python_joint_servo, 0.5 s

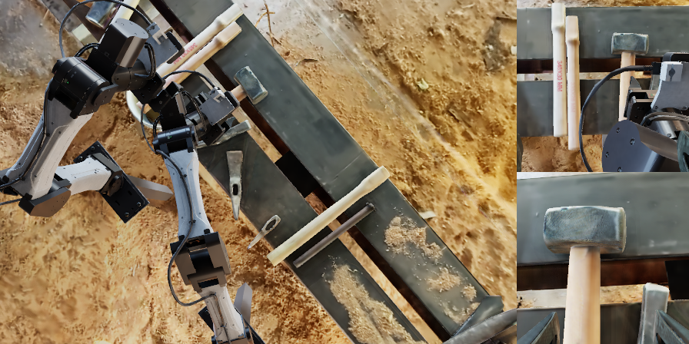R joints 64 136 117 -49 37 58, 329 191 100, 68 1 -73, -2 -100 -4, 58. L joints 12 76 99 -84 7 10, 270 288 323, 49 -1 -87, 0 -100 2, 98. Camera 234 -55 1362, 5 6 -100, 77 -64 0
right.servo_j([1.112, 2.370, 2.046, -0.849, 0.648, 1.014])
right.gripper.move(0.058)
left.servo_j([0.212, 1.323, 1.723, -1.474, 0.120, 0.180])
left.gripper.move(0.098)

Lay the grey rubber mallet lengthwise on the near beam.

right.servo_j([1.138, 2.522, 2.255, -0.961, 0.709, 1.056])
